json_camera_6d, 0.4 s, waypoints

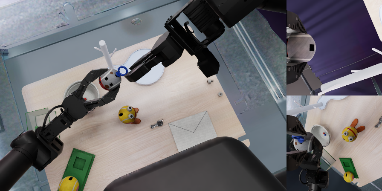R -31 -65 631, -64 36 68, -35 65 -68, 34. L -99 -55 689, 80 -60 -5, -59 -77 -23, 56. Camera 904, 0 -25 -97
{"right": {"position": [-0.031, -0.065, 0.631], "rotation": [0.685, 0.668, 0.291, -0.346, 0.650, -0.677], "gripper": 0.034}, "left": {"position": [-0.099, -0.055, 0.689], "rotation": [-0.099, -0.214, 0.972, -0.593, -0.772, -0.230], "gripper": 0.056}}

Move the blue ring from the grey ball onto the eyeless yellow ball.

{"right": {"position": [-0.035, -0.097, 0.607], "rotation": [0.621, 0.746, 0.239, -0.350, 0.537, -0.767], "gripper": 0.034}, "left": {"position": [-0.095, -0.062, 0.664], "rotation": [-0.029, -0.283, 0.959, -0.628, -0.741, -0.238], "gripper": 0.040}}
